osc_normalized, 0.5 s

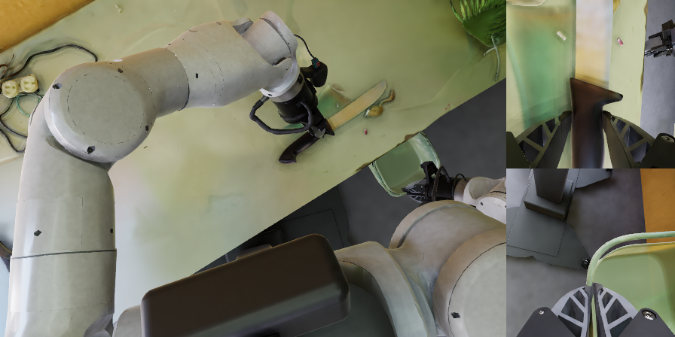R 73 -399 -99, 28 33 -90, 93 14 34, 2. L 255 -207 21, -47 -35 -81, -79 -25 56, 29. Camera 105 -20 812, 15 -5 -99, -33 -95 0

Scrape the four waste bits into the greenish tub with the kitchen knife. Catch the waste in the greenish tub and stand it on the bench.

[0.024, 0.028, -0.004, -0.006, -0.010, 0.000, 1.00, 0.002, 0.000, -0.005, 0.014, 0.000, -0.014, 1.00]
